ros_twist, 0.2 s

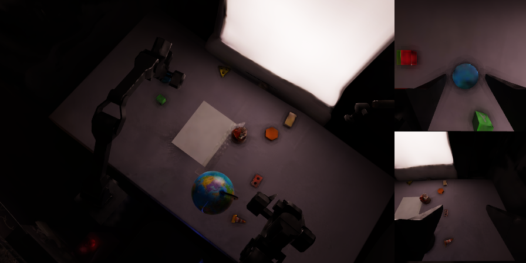R 346 -246 284, 77 0 -64, 1 -100 1, 86. L 500 390 25, 31 8 -95, 26 -97 0, 77. Camera 118 -104 1297, 22 18 -96, 65 -76 0

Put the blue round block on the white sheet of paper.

right_twist: {linear: {x: 0.000, y: 0.000, z: 0.000}, angular: {x: 0.00, y: 0.00, z: 0.00}}
right_gripper: {position: 0.086}
left_twist: {linear: {x: 0.000, y: 0.001, z: -0.014}, angular: {x: 0.00, y: 0.00, z: 0.00}}
left_gripper: {position: 0.078}
